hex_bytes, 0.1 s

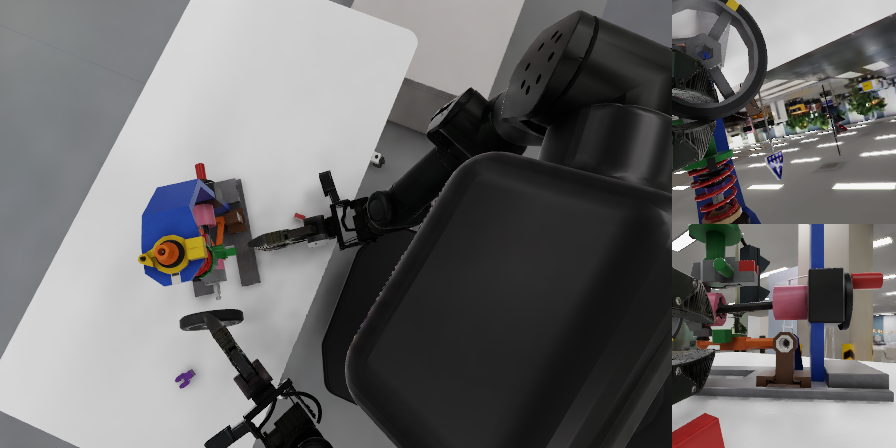R -179 898 113, -97 0 -22, 0 100 0, 25. L -241 809 -37, -62 1 78, 20 -97 17, 16. Camera 958, 0 98 18, 100 0 0

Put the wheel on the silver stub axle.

800800800800800800BC47D88097F87E88187CDFFF
